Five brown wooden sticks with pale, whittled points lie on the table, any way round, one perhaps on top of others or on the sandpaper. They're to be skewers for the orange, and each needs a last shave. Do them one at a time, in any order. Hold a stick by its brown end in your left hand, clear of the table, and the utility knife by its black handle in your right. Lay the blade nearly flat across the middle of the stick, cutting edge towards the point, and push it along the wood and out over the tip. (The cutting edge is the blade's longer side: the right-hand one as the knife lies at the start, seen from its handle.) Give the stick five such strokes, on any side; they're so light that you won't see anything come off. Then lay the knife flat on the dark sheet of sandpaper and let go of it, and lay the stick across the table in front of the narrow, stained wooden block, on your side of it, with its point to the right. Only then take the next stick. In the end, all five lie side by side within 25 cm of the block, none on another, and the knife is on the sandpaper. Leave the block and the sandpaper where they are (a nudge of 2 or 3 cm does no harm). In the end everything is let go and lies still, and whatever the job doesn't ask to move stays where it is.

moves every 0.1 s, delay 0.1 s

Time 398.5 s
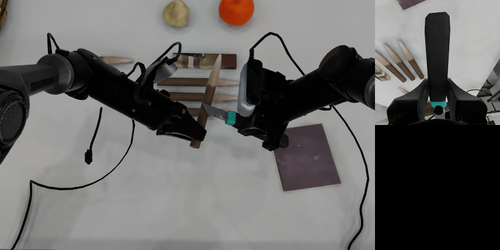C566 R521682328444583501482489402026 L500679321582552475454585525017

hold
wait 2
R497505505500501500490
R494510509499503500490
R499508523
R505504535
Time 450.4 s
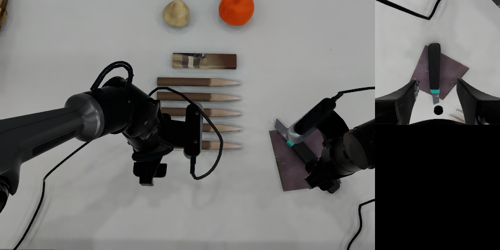C566 R559690311500599516419510442059 L481688316512599506507493599060

done
